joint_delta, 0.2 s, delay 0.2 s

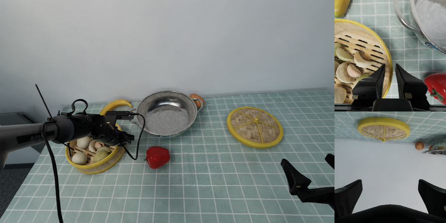R joints 0 0 0 1 16 -4, 185 -292 181, 97 3 -23, -5 100 -6, 99. L joints -11 98 -49 -2 24 -5, 353 244 53, 35 -2 -94, -8 -100 -1, 25. Camera 28 27 548, 69 5 -72, -1 -100 -7

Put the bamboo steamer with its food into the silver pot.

L500507504500486500499
